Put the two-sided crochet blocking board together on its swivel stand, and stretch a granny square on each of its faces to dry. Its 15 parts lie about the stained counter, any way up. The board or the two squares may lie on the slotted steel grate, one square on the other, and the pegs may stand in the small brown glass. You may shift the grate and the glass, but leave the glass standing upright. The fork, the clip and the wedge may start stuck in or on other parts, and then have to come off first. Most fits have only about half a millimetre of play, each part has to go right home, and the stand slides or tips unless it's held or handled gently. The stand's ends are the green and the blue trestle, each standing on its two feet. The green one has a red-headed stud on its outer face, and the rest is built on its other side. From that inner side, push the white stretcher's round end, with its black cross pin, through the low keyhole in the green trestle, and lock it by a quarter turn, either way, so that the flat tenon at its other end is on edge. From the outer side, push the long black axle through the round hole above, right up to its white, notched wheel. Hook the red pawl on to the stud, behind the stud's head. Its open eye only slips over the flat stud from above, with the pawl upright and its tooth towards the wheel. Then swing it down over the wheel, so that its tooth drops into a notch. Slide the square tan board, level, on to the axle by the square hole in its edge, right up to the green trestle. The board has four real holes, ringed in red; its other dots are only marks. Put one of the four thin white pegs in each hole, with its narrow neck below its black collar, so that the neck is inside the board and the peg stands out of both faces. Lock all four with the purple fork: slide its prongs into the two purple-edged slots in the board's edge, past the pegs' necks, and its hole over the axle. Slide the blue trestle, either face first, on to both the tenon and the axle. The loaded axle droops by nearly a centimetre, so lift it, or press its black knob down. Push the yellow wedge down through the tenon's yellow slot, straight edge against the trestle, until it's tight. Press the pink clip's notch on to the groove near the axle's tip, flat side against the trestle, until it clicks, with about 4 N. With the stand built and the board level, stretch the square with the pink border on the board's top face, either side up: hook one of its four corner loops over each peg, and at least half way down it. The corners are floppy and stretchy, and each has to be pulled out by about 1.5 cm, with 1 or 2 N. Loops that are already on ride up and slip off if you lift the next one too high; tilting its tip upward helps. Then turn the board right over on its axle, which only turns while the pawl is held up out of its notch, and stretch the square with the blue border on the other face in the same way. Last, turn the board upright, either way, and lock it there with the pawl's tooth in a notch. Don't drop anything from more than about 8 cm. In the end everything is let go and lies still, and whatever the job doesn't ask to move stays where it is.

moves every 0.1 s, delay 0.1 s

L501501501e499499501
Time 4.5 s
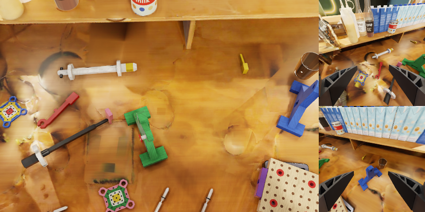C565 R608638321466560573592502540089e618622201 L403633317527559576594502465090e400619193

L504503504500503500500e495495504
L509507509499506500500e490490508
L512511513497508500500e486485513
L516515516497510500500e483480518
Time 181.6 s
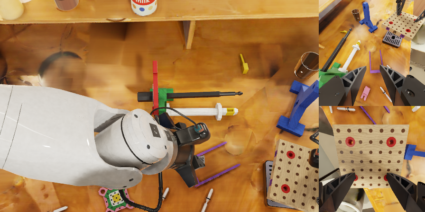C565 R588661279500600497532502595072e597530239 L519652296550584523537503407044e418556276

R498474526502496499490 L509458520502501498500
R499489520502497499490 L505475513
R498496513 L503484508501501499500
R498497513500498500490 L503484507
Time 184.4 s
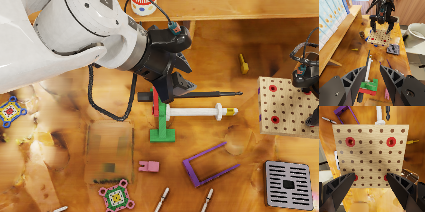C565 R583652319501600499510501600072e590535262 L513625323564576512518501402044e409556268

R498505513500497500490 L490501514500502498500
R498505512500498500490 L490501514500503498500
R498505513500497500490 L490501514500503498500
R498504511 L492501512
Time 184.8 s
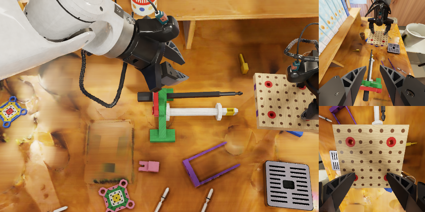C565 R583655324501600499506501600072e589537266 L509625328566574509513501401044e409557269

R498506510500498500490 L492504508500501499500
R498508510500498500490 L492506506500502499500
R499510511501497499490 L490508506500501499500
R498509512501497500490 L490508507500501498500
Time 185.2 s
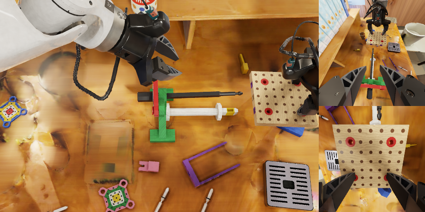C565 R582658328501600499503501600072e588540270 L506626330567574508510501401044e409558269

R497509511 L490508506
R498510511500498500490 L489508506499501499500
R498510511500497500490 L490507506500502499500
R499507509 L491506506
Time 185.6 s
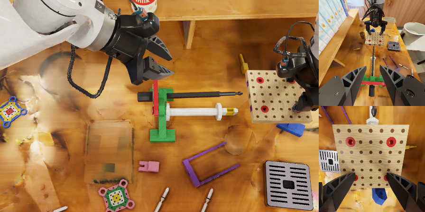C565 R582662332501600499500501600072e588543275 L503629332569572506508501400044e408560270

R499502505 L492509503
R499500502 L491511501500501499500
R499499502 L490513500
R499499501 L490513501
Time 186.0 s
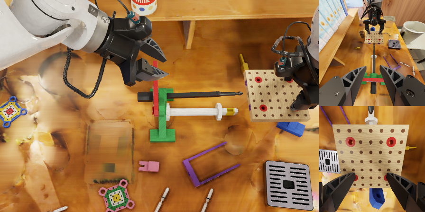C565 R582663333501600499499501600072e587545277 L500633333569572505506501400044e407562270

R499499501 L490513500
R499499501 L490513500
R499499501 L490513500499501499500
R499499501 L492511500
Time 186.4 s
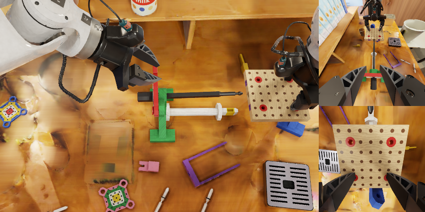C565 R582664333501600499499501600072e587545277 L496637333570571505506501400044e405564269

L490512501
L490512500
L490513500
L490513500500501499500
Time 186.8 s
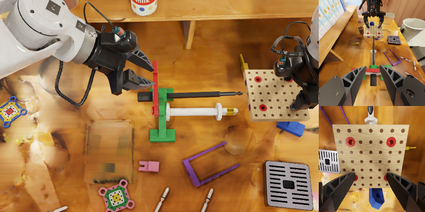C565 R581663333501600499499501600072e587545277 L493642333570571504505500400044e404566269

L490513500
L489514500e499502500
L490513500
L491511501
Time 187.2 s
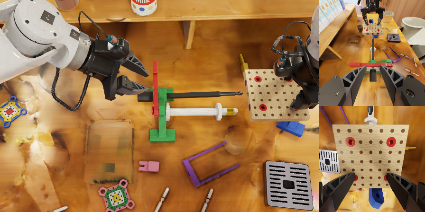C565 R581663333501600499499501600072e587545277 L489647332571570503504500400044e404568269

L492510501
L492510501500500500500
L492509501
L493508500500501499500
